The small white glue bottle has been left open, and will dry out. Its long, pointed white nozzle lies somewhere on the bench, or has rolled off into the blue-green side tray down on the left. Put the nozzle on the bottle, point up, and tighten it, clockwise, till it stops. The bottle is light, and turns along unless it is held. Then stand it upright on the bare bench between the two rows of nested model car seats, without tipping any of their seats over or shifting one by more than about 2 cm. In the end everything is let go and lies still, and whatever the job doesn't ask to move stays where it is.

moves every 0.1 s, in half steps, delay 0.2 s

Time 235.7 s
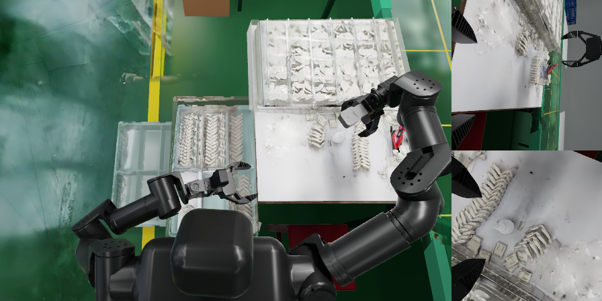C572 R615746352501600500449500586085e608661276 L534759306593530521522500402094e401750256

hold
hold
hold
hold
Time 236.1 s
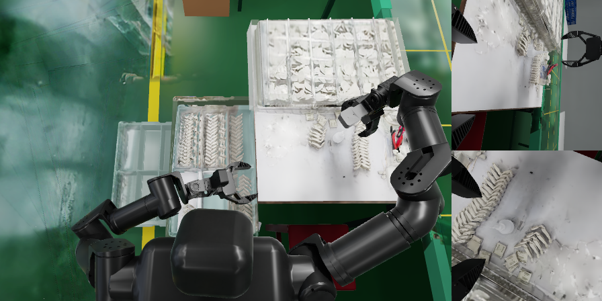C572 R615746352501600500449500586085e608661276 L534759306593530521522500402094e401750256

hold
hold
hold
hold
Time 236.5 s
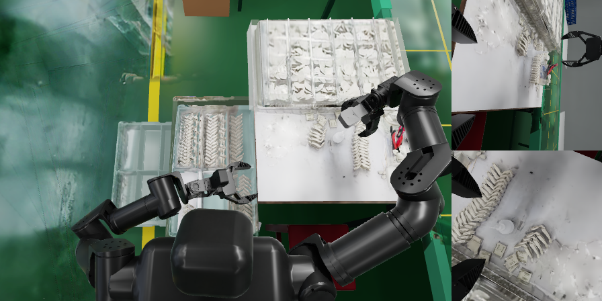C572 R615746352501600500449500586085e608661275 L534759306593530521522500402094e401750256

done
